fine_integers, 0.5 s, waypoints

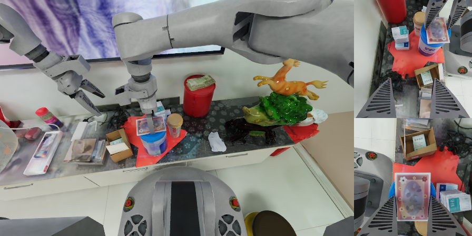R 419 136 200, 0 0 -100, 98 21 0, 82. L 481 360 255, 6 -34 -94, -99 -17 0, 101. Base. Head 0 51. Camera 41 25 705, 63 0 -78, 0 -100 0
41916,13593,19956,-19721,-24390,25,8246,48147,36012,25518,22108,-18625,3900,10119,0,0,0,0,8987

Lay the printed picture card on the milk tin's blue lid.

42073,13529,21173,-19766,-24401,-12,10184,48134,35971,25453,22008,-18739,3897,10232,-3,3,8,0,8955
